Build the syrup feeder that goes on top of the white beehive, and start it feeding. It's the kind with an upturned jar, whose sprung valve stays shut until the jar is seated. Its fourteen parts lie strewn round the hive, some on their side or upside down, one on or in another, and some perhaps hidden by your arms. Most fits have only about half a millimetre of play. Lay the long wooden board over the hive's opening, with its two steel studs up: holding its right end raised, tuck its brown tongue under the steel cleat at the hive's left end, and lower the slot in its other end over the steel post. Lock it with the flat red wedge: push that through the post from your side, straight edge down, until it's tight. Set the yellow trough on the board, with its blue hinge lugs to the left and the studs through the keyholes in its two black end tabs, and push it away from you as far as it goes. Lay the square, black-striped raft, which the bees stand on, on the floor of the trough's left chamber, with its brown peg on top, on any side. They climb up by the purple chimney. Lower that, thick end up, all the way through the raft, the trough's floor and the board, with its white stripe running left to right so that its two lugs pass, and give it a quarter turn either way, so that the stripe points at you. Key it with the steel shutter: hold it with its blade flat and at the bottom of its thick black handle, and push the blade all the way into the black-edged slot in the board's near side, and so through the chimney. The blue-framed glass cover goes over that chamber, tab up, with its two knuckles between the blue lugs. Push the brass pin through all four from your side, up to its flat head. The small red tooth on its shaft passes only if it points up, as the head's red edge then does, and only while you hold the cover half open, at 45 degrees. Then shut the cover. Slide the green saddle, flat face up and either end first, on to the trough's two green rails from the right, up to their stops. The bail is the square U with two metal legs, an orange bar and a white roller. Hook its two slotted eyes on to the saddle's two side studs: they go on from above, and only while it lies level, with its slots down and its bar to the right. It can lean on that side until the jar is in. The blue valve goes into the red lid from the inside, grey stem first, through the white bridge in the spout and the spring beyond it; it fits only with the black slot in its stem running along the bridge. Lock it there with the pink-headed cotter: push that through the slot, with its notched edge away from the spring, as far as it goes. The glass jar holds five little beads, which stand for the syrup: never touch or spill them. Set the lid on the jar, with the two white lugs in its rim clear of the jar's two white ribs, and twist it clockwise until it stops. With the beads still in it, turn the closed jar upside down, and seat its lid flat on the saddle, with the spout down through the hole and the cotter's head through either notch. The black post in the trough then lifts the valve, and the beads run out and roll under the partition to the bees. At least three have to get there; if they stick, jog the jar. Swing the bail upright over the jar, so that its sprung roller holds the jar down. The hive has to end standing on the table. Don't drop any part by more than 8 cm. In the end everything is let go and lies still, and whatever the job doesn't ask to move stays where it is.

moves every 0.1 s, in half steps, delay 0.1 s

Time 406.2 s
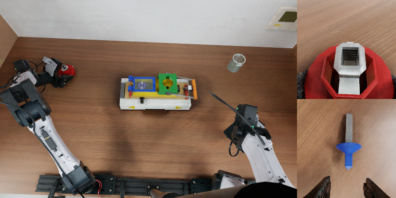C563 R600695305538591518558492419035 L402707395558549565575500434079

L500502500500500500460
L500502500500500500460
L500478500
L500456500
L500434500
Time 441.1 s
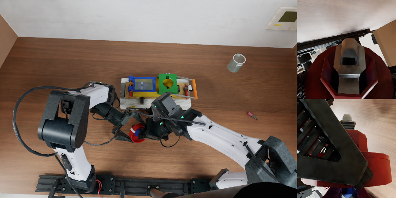C563 R498683303433573491574568499011 L497685307580540456559455567079

R500498502502500498510
R498496500
R496494498
R496496496
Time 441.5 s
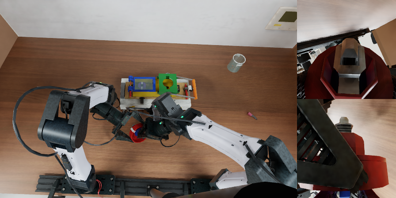C563 R498684304434575493575566499021 L498684307581539457558455567079

R498496496
R498496498
R504490498
R510484499
R516478499500500504500
R516468503503500508500
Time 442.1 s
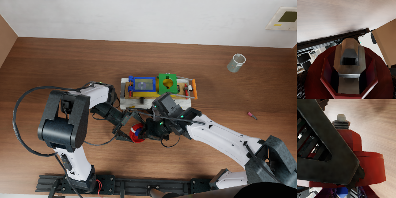C563 R499684303435575491576565498021 L498684307581539457558455567079

R534456506502504506500
R549448506500506504500
R563462515498518500500
R568480523496530498500
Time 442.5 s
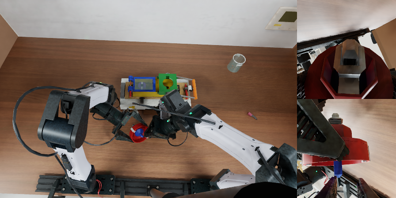C563 R506679304436576493576564493021 L498684307581539457558454567079

R572494523492538497500
R580508518485544491500
R587522514481548487505
R589528512481548485505
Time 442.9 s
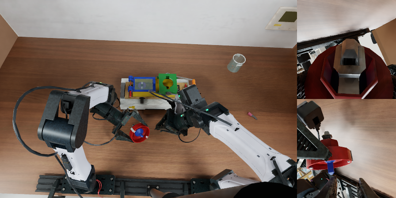C563 R517676310437577503575562477022 L498684307581539457558454567079

R589528512481550485500
R589526514481550485500
R589526514481550485500
R589526512481550485500
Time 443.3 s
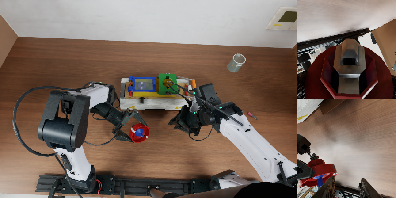C563 R531678314444582512570554453025 L498684307581539457558454567079

R587524512481550485500
R587524512481550487500
R587522516483550487505
R588520518483550485505
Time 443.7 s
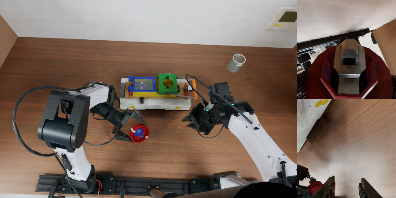C563 R545681318454587518558545432026 L498685307581540456558455567079

R586520518481550485500
R586518522483550485500
R588516524483552485500
R590516522483552485500
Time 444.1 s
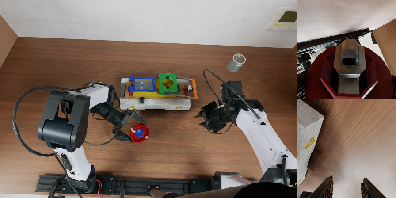C563 R558683321464591520542535416030 L498685307581540456559455567079

R590514520483552483506
R590514520481552483506
R590514520481552483505
R590516520483554485500
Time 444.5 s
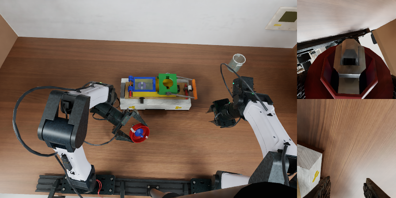C563 R572685326476595520521525406036 L498685307581540456559455567079

R591516515483554485500
R591516515481554483500
R591516515481554483500
R591516515481554483500
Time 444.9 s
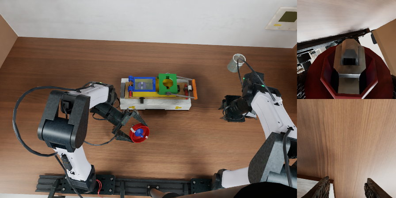C563 R584687329486598517501517402037 L498685307581540456559455567079

R591514513483556483500
R591514513483556483500
R591514511481556483505
R591516511481556483505
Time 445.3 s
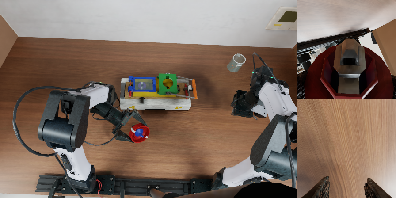C563 R599688335498599511474510404038 L498685307581540456559455567079

R591516511483556481500
R591514509483556481500
R564510503487542485500
R560512502487538487500
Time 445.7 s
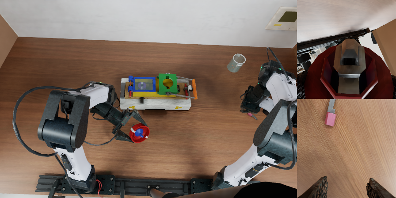C563 R611690338505600503454505411042 L498685307581540456559455567079

R554510500487536489500
R558512502489536489500
R544512497489530489500
R531518492491522491500
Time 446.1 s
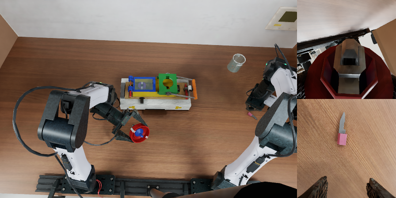C563 R620691341510599496439503421042 L498685307581540456559455567079

R523524490493516492500
R521528488494512494500
R519528489494510496500
R517528489494510496500
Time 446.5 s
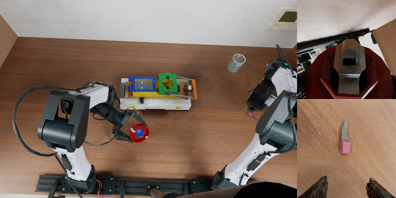C563 R622693340511599494435503424042 L498685307581540456559455567079

R515528489494510496500
R515528489494510494500
R515526489494508496500
R511522487494508496500
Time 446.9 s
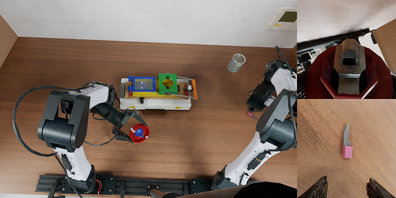C563 R623695341512599493434502425042 L498685307581540456559455567079

R511518487496506496500
R509514487496506496500
R507514485494506496500
R507514483494506496500
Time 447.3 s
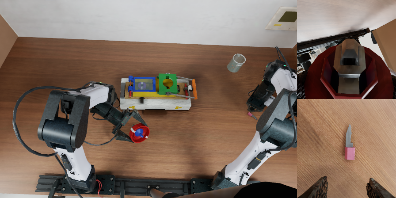C563 R624696341512599493433503426042 L498685307581540456559455567079

R507514483494506496500
R505514486494506498500
R501514486494504500500
R497512490
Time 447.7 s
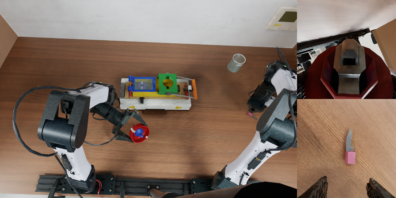C563 R625697340514599492432503427042 L498685307581540456559455567079

R498506494
hold
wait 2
R500514498500500500493
R502526498500500502493
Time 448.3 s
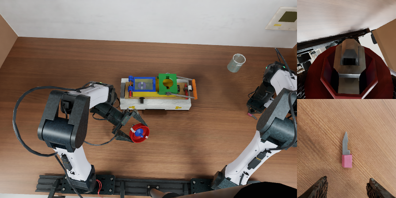C563 R625698339513599490431502428040 L498685307581540456559455567079

R502534496498500502491
R504534496498500502495
R502526500
R502518500
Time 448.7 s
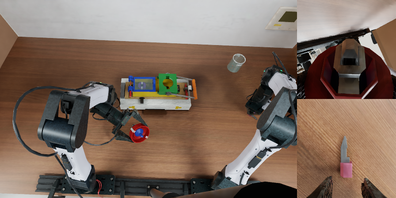C563 R626703339513599489431501428030 L498685307581540456559455567079

R502516500
R502514500
R500516498
R500518498
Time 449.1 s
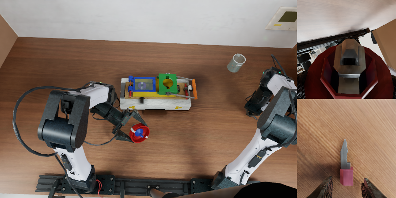C563 R626706338513599489430501428030 L498685307581540456559455567079

R500516500
R500510500
hold
hold
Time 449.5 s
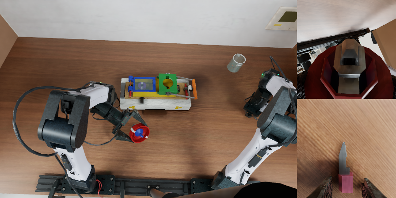C563 R626708338513599489430501428030 L498685307581540456559455567079

hold
R500500500500498500469
R500500500500498500469
R496502498498498504487
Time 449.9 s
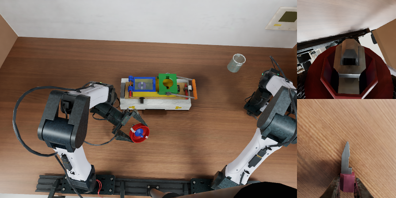C563 R627708339514599490430503428014 L498685307581540456559455567079

R496502498498498504487
R496502498500498502487
R496478498
R496456496
R498434502
R509412519510498497490
